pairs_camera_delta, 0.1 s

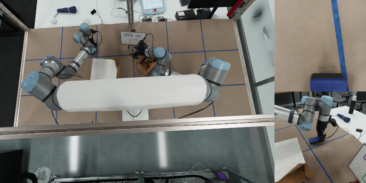R -38 -355 1406, -69 -21 70, 46 -87 19, 72. L -489 -487 1767, -1 38 93, 99 13 -4, 46. Camera 1645, -1 -22 -98

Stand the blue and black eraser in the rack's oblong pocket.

R: grip=+1 | L: position x=+50 y=+6 z=-69 rotation rx=-2.0 ry=-1.4 rz=-10.3 grip=-40
